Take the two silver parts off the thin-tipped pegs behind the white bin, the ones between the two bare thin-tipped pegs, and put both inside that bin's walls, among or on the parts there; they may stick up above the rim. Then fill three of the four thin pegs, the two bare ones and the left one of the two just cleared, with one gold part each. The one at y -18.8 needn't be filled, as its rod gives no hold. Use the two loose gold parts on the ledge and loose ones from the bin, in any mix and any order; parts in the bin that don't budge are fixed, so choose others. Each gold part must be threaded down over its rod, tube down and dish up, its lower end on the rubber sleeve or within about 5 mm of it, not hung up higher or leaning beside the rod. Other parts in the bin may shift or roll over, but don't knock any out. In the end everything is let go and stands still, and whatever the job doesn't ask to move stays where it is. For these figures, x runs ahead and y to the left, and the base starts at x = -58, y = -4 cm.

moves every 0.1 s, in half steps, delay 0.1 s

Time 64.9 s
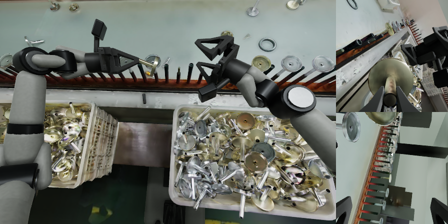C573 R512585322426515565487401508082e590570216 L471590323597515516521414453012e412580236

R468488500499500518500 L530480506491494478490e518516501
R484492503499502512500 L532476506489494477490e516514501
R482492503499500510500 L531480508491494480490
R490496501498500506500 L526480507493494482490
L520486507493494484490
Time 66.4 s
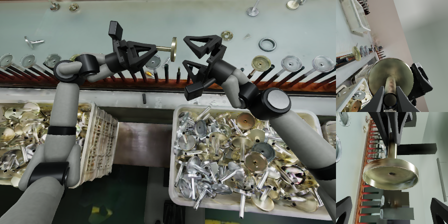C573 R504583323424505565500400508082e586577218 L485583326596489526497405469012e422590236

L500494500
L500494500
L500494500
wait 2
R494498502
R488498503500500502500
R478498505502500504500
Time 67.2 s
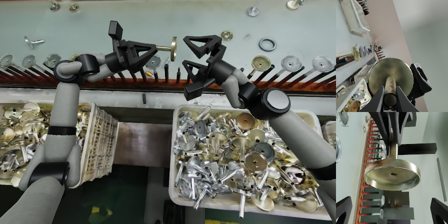C573 R504582323424505565501400508082e586577219 L485583326596488526497405469012e422590236

R478500507
R480502507502502500500
R488500505
R488502503
R486502503
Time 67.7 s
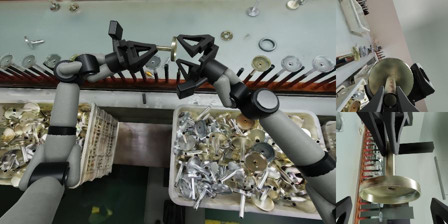C573 R500582324425502566504400508082e583579220 L485582326596488526497405469012e422590236

R484502503500500500500
R488502505
R492504504
R492504504
R496504504500500494462
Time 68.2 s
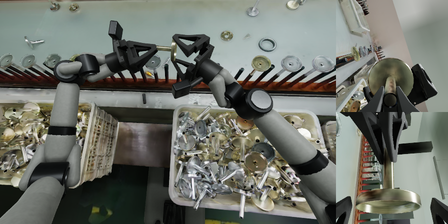C573 R497582324425500566506400508082e582581221 L485582326596488526497405469012e422590236

R498504502500500494462
R500504502502500496475
R500502502502500496482
R502502502502500496482
R502502502502500496482
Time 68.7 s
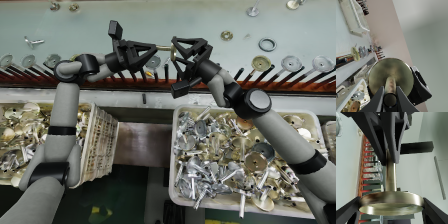C573 R496582324425501566506400508063e581581221 L485582326596488526496405469012e422590236

hold
hold
hold
hold
L500500500500500500527
L500500500500500500527
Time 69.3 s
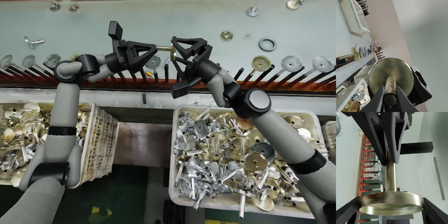C573 R496583324425501566505400507063e581581222 L485583326596488526496405469013e422590236

L500500500500500500523
R496494496 L500498500500500500505
R496494496
R498496498
R498494498
R510496497 L486500501
R524498495 L474500501
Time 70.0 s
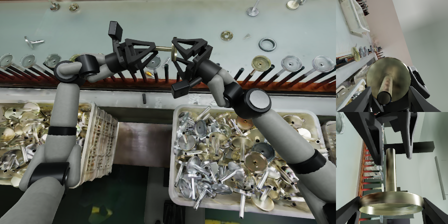C573 R497583325425502566504400508063e582581221 L485583326596488526496405469037e421590236

R540500496500498492490 L469506488504504508500
R550498497501498486490 L469518476507508518500
R540504500503496476490 L491522454511512525500
R528502506502494470490 L511528439514514529500
R516500507503496478490 L513518455509510520500e467490478
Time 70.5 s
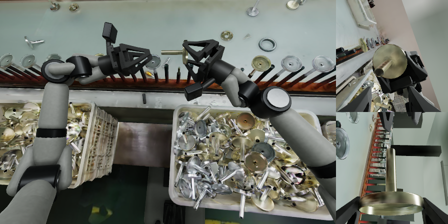C573 R505585323424512564491401508063e586575219 L481584321598496520505408461037e417588234

R517502509503496478490 L511534455507510522500e465486478
R518508507502494470490 L515534447512512527500
R516508507501498476490 L514518457509510520500
R514500507503496476490 L514524457509510520500
R516508507502494470490 L517536445512512527500
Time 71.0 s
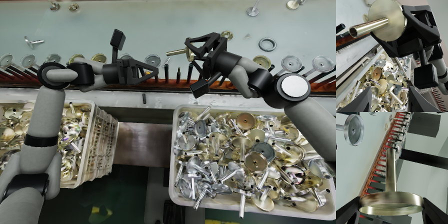C573 R508585325425525561471404505063e588569221 L486588309599513511516414451037e411587230

R514510505503496476490 L515528455507510522500
R514504507503496476490 L514526457507508522500
R514512503500494470490 L515534447512512527500e473482484
R512510505501496478490 L517526451507512522500e475480487
R512502505503496478490 L510526459509508522500
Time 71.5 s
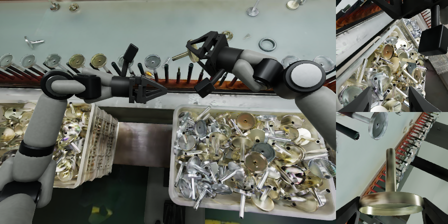C573 R511587326430541558451413502063e588564223 L491595296595531503527423441037e407586226

R516512505502494470490 L513528453514510527500
R514508505501496476490 L516518457509510520500
R514502507503496478490 L514526457507510522500
R514510505502492470490 L513532447512512529500
R510508505501494476490 L515522451509512522500e484478497
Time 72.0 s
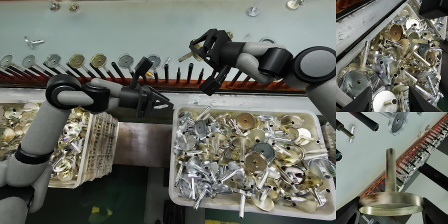C573 R514589327438554557433425498063e587559225 L495599287588548500535435432037e405584225

R510502507501496478490 L512522457509510522500e484474501
R512508505502494472490 L511528455514510527500
R510508503501496478490 L514516459511510519500
R512504505501496476490 L506530472511510519500
R516510505500494468490 L505550476514510527500e499478512
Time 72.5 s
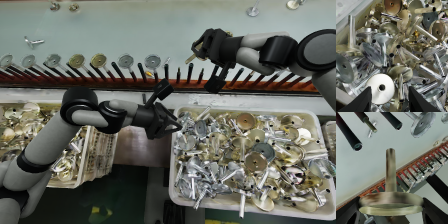C573 R517591328448565555420441494063e586555228 L500605275578563497538449423037e404582225

R519510509504492464490 L508548471509512524500e499472512
R517506509504492464490 L498532496509508516500
R519508509502492464490 L491516513506500508500
R517508509502492464490 L496510498
R517508511502492464490 L498502496e490474503
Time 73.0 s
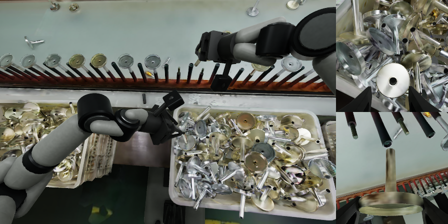C573 R522594330467578553406468488063e582550232 L500613272568573498540460417037e404579227

R515510509502492464490 Le488470505
R511522513502494470490 L492502502
R505530516503494478490 L494500506
R503530512501496484490 L498502500
R498526506500498492490
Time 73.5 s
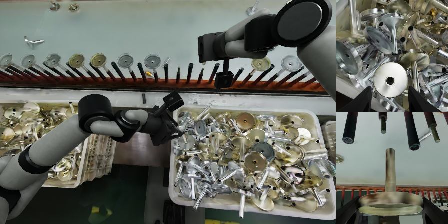C573 R525598333485583554402493483063e578549237 L501614272569573497539459418037e403576227

R496522504498498496490 Le492474504
R500522504 Le492472504
R500522502498500498490 L496498502
R498520500
R498516500500498498490
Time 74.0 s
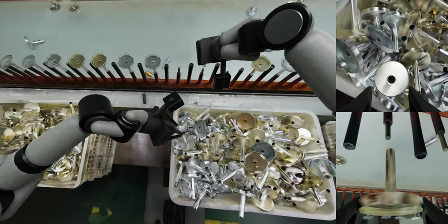C573 R525602335487583554402497482063e575550238 L500614272568573497540459418037e402573228

R500516500
R498516500 Le494478504
R498512500 Le496478504
R498508500
hold
